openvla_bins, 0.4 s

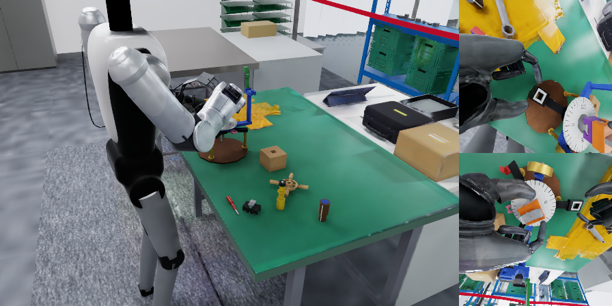R -40 -172 1447, -40 60 70, 55 -45 70, 45, tips 78 128 72, 41 142 146, 26 99 68, 2 107 72, -20 113 68. L -106 -169 1586, 50 70 -50, -85 27 -46, 41, tips 54 -121 96, 5 -137 150, -8 -97 68, -29 -99 69, -49 -97 67. Camera 768, 0 -86 -51

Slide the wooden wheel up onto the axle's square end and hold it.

128 125 126 128 128 128 120 128 128 128 128 128 128 128 128 128 128 128 128 128 128 128 125 125 131 128 128 128 123 128 128 128 128 128 128 128 128 128 128 128 128 128 128 128
